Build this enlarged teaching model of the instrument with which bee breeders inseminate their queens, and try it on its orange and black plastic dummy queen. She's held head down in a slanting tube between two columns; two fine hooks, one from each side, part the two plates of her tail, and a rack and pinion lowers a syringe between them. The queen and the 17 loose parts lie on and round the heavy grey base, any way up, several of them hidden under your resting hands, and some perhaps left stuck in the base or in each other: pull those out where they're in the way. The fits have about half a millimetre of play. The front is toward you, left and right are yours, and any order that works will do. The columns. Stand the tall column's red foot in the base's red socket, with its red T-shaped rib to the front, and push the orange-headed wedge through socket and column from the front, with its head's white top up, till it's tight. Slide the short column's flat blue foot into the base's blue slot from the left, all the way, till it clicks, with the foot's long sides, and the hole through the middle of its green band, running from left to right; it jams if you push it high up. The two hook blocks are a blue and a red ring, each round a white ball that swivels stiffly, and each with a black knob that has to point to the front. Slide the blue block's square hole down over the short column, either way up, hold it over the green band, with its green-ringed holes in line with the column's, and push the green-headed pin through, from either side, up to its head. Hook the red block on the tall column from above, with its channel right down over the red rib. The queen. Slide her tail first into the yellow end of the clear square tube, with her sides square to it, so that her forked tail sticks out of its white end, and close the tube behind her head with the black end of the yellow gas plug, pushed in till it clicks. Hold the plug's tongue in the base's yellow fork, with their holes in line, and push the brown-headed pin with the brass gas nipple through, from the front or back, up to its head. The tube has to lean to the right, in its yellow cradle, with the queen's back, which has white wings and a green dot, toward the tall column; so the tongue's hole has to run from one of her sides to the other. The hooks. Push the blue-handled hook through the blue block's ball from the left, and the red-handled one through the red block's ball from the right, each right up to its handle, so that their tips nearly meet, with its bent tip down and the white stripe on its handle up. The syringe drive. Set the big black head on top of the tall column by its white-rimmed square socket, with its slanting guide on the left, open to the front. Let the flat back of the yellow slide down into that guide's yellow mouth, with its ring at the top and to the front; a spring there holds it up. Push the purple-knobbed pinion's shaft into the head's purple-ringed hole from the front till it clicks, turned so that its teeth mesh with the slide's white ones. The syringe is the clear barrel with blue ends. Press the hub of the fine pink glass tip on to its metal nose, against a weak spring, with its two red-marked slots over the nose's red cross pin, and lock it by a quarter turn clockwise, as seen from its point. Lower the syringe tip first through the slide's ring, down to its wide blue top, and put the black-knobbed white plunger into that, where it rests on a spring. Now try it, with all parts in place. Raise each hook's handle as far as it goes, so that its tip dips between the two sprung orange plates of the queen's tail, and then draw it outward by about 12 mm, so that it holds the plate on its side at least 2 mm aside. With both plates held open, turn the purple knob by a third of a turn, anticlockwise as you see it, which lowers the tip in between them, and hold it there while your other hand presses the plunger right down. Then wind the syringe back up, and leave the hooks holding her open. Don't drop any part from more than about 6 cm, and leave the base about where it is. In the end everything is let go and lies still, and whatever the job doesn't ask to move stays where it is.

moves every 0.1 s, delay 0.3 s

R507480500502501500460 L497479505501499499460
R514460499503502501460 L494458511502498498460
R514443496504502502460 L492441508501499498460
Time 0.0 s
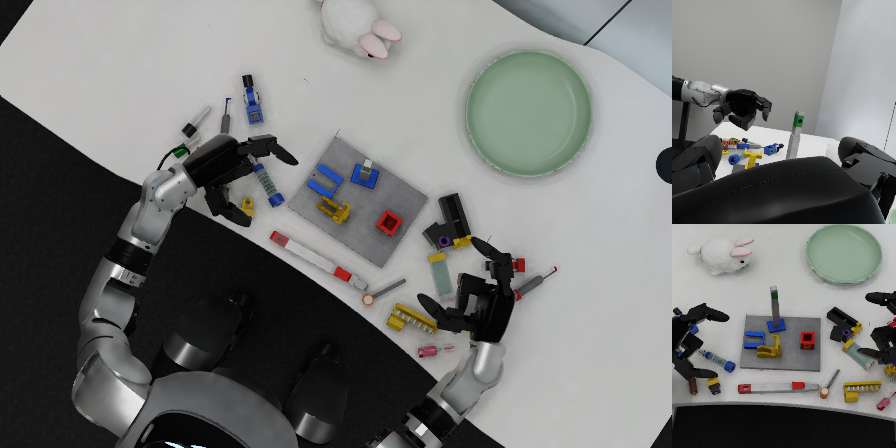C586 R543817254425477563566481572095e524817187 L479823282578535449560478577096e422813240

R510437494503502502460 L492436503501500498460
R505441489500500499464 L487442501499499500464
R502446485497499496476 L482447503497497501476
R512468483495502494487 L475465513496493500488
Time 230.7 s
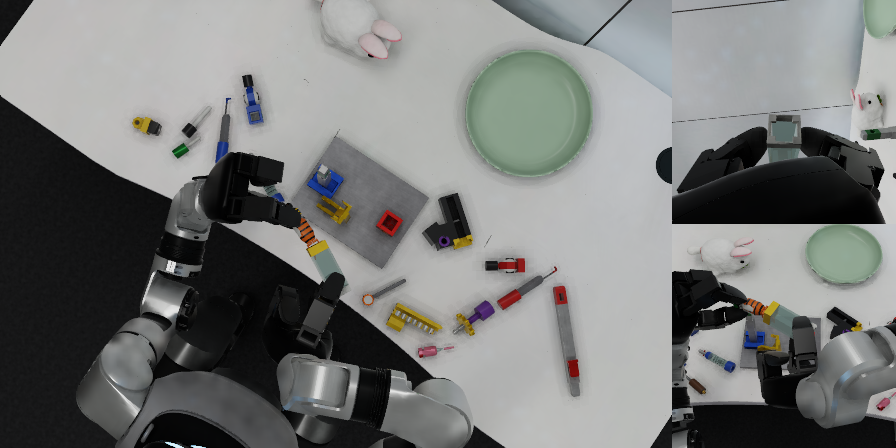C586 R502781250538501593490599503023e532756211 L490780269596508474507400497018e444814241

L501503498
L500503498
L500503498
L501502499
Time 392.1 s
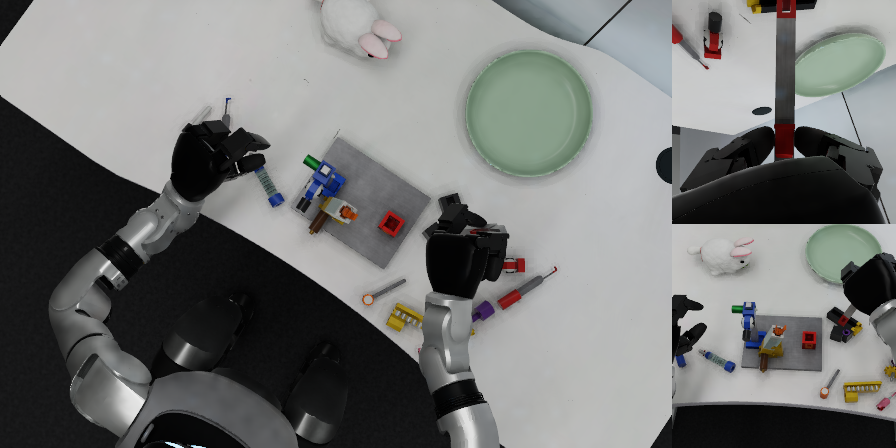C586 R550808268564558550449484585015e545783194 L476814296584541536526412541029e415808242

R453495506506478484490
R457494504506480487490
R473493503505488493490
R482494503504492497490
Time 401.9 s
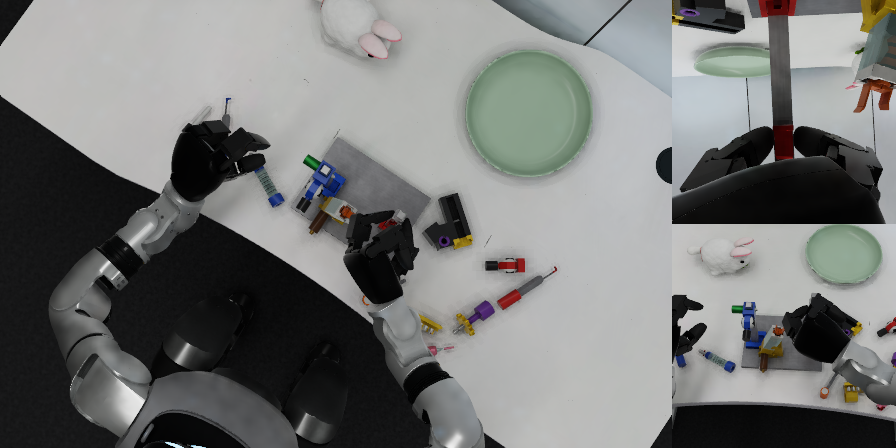C586 R525815272548530582415493553015e541790200 L476814296584541536526412541029e415808242

R499502499
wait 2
R499504500
R500507500
R500508500
R500508501500499499490
R500506501
R501503501
R501503500
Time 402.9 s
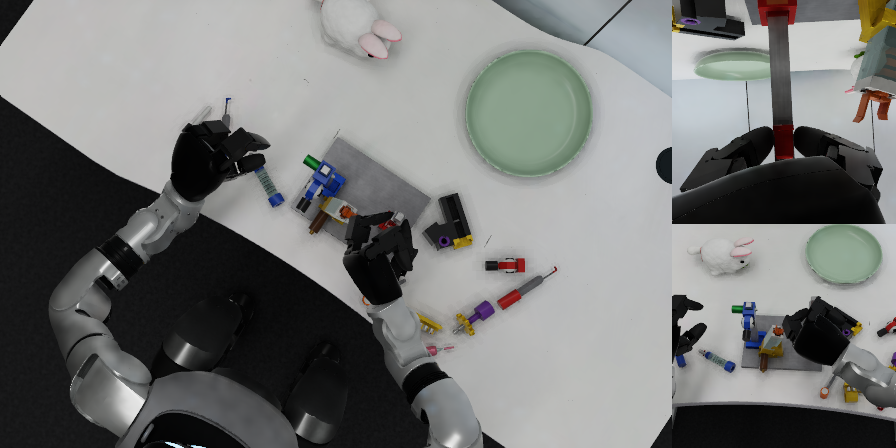C586 R525817272548530582415493552015e541791200 L476814296584541536526412541029e415808242

R501503500
R501503500
R501503500
R501502499
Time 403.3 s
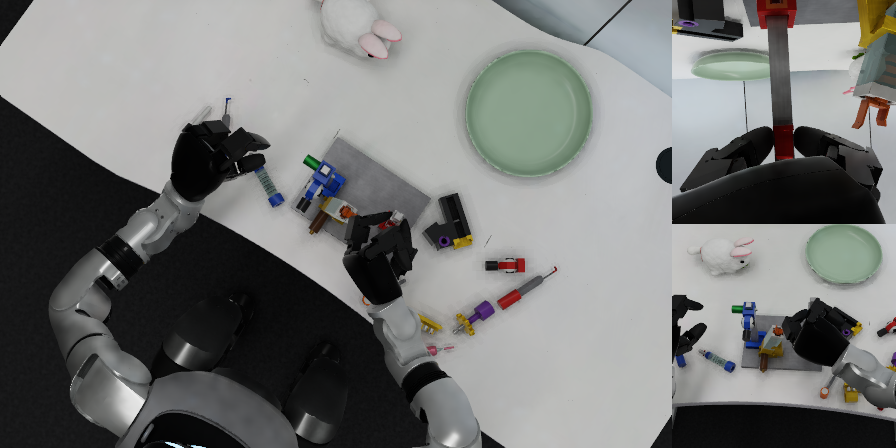C586 R525817272547529583414493551015e541792200 L476814296584541536526412541029e415808242

R501502499
R500502499
R500502499
R500502499
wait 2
R500504500
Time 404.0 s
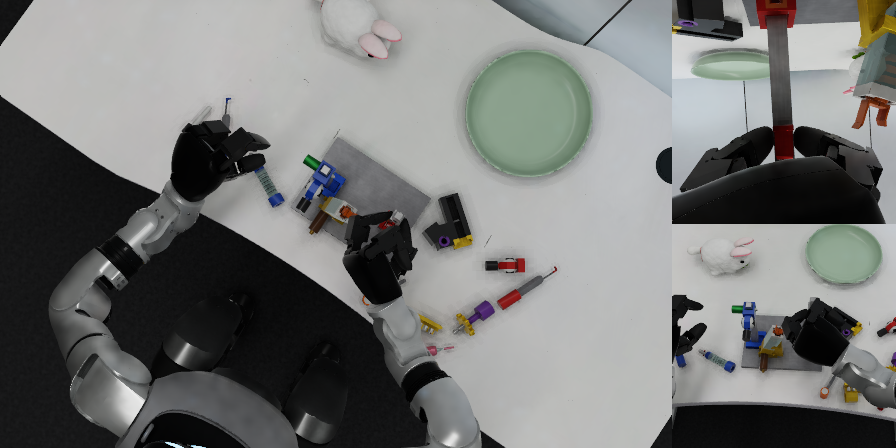C586 R525817272547529583414493551015e540792200 L476814296584541536526412541029e415808242

R500506500
R501505500
R500504500
R499504499
R500504499
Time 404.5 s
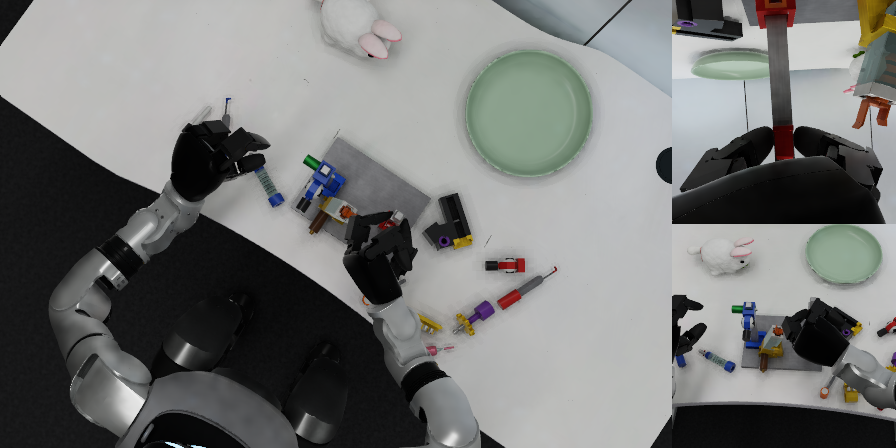C586 R525817272547528583414492551015e540792200 L476814296584541536526412541029e415808242

R500504499
R500504500
R500504500
R500504499
R500504499
R500504499
R500504499
R500504499
R500504499
R500503500499500500523
R500501500499500500523
R500501500499500500516
R500491503504500501513
R499491503504500501510
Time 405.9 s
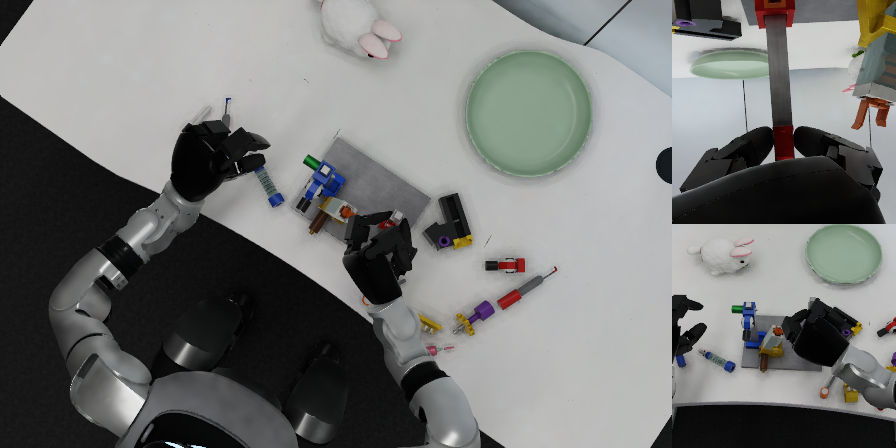C586 R525820271548531582414496552021e540793200 L476814296584541536526412541029e415808242

R499490503504500501508
R499490503504500501507
R499490503504499501506
R499491503504499501506
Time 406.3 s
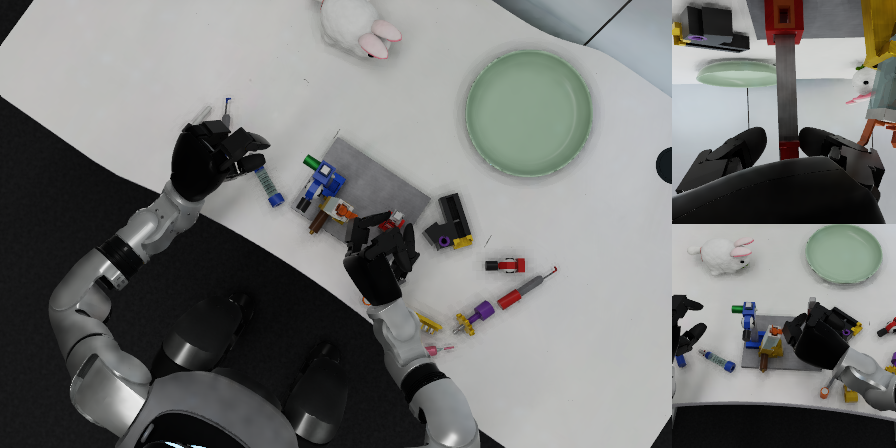C586 R525821271548531582415496552027e540793200 L476814296584541536526412541029e415808242

R499491503503499500505
R501493502502500500505
R501495501502501500505
R502498501501501500505
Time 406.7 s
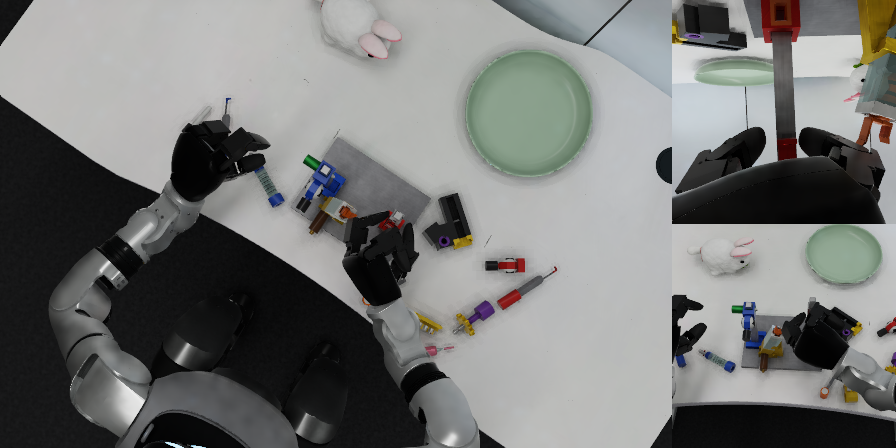C586 R524820271547530583414494551028e540793200 L476814296584541536526412541029e415808242

R501499501501501500505
R500500500500500500505
R500500500500500500505
R500501500500500500505
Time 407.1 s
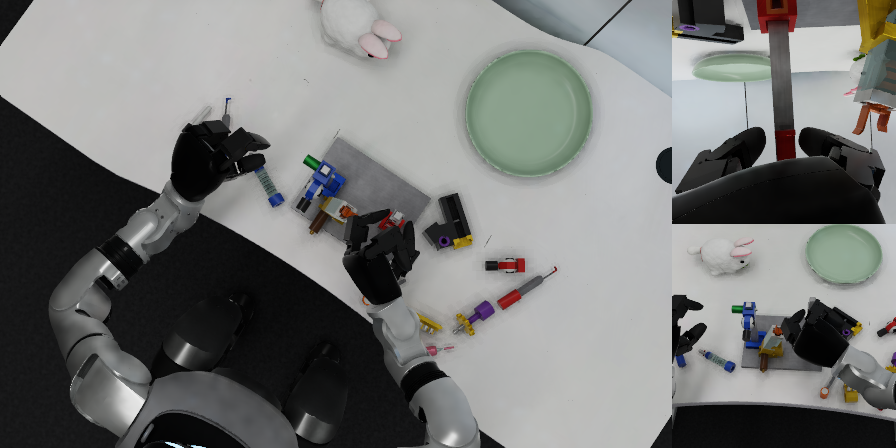C586 R525818272548529583415493552028e540793200 L476814296584541536526412541029e415808242

R500501500500500500505
R500500500500500500505
R500500499500500500505
R500500499500500500505
R496498493500500500505
R493496487500500500505
R488496482499499500505
R486497480498499501505
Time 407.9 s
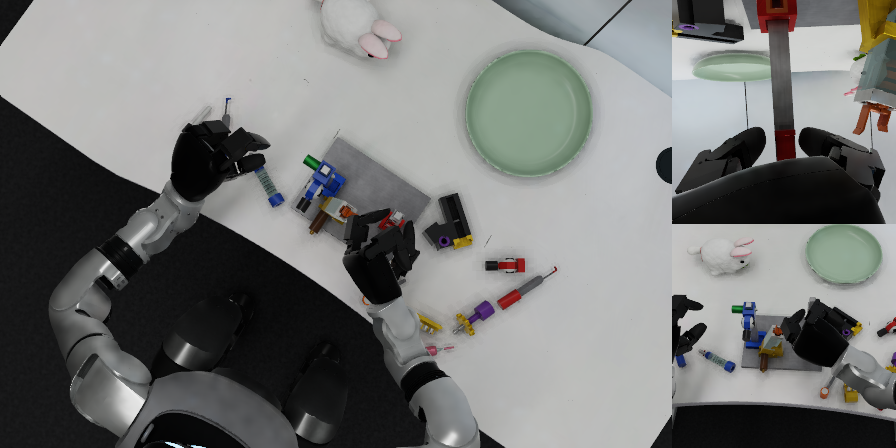C586 R525818272548529582415493552028e541792200 L476814296584541536526412541029e415808242

R485507476491503507505
R485516472485506512505
R482528463478508516505
R481535456474509516505
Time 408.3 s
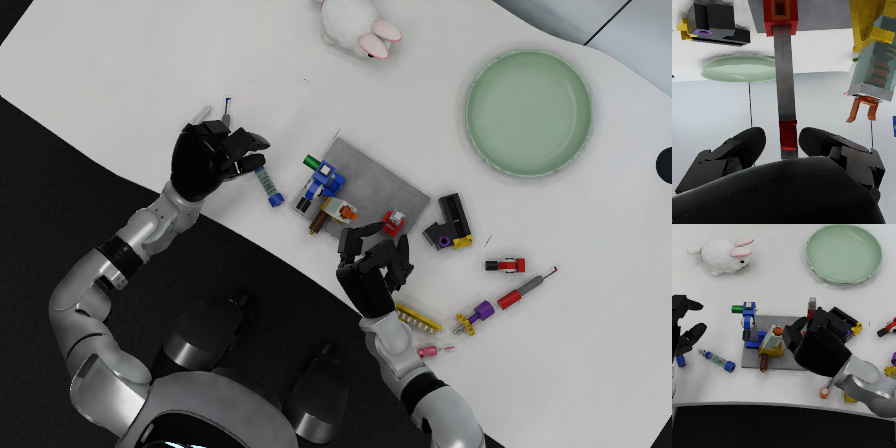C586 R522817265549533580416493554028e542792197 L476814296584541536526412541029e415808242

R483546456475510515505
R486553458478509512505
R489549463483508509505
R492541467486507506505
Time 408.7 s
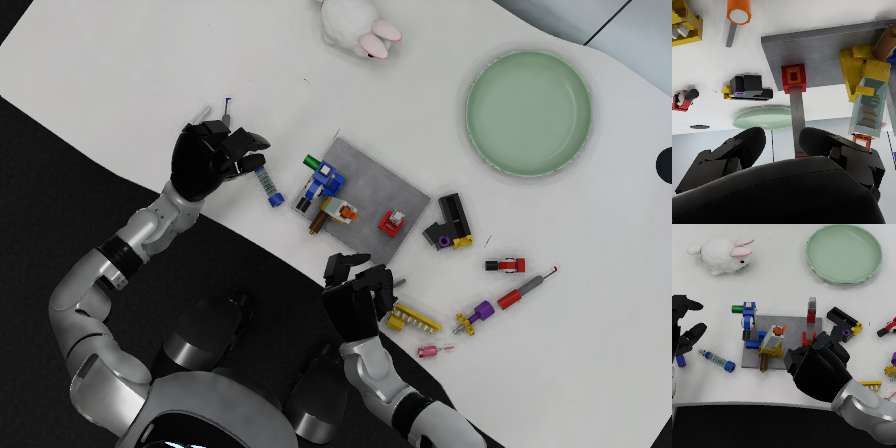C586 R516828251549562561425494566028e542794193 L476814296584541536526412541029e415808242

R494524480492504503505e495510499
R496511490496501501505e498503503
R498503496499499500505
R498503495498499500505
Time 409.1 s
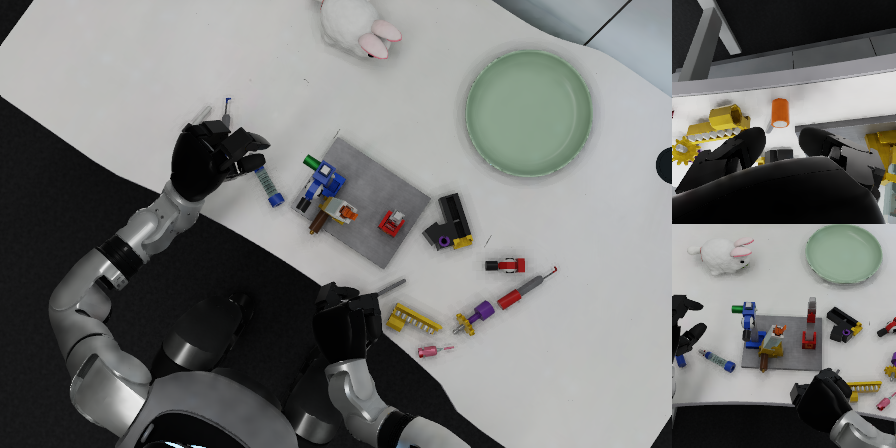C586 R513843240547576544433499574028e540801190 L476814296584541536526412541029e415808242

R498503496498499500505
R497503496499499500505
R497502497499499500505
R498501498500499500505
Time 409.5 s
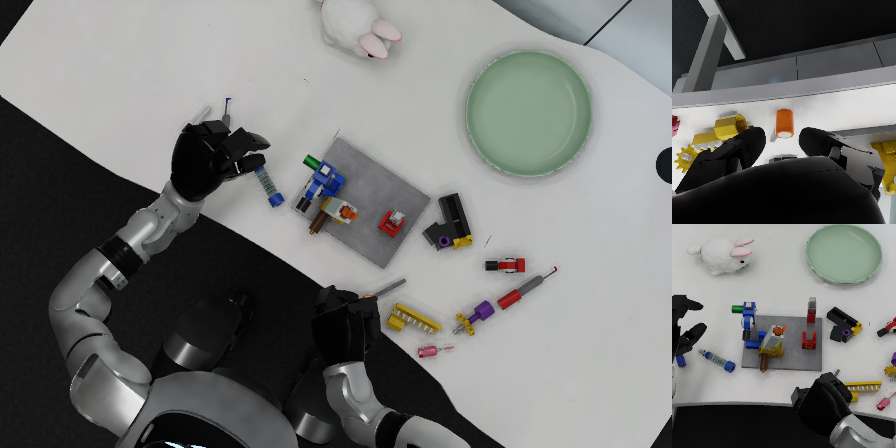C586 R513843240548576543433500574028e539801190 L476814296584541536526412541029e415808242

R498500499500499500505
R499500500500499500505
R499500500500500500505
R499500500500500500505
